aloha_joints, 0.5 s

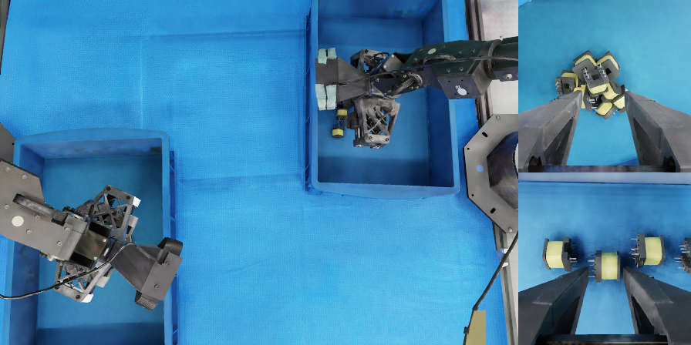R joints -23 3 50 16 23 -37, 107 -175 25, 1 28 -96, 100 0 1, 24. L joints -25 0 38 0 53 -1, -123 200 76, 0 1 -100, -92 40 0, 30. Camera -163 9 802, 21 -4 -98, 0 -100 4
[-0.432, -0.002, 0.655, -0.006, 0.927, -0.010, 0.49, -0.407, 0.052, 0.867, 0.287, 0.404, -0.653, 0.40]

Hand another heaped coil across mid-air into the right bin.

[-0.431, 0.047, 0.610, -0.017, 0.912, -0.033, 0.49, -0.407, 0.052, 0.864, 0.289, 0.402, -0.651, 0.40]
